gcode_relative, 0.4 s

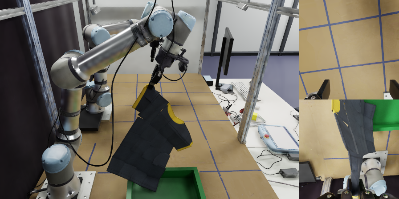R 419 -232 513, -43 3 -90, -7 -100 0, 12. L 458 601 360, -10 5 -99, -15 -99 -4, 87. Camera 393 -1074 903, 2 88 -48, 100 -2 0

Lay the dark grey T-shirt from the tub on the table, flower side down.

T1 G91 G1 X3.7 Y89.3 Z-43.2 A0.0 B-0.9 C-3.5 S0.0
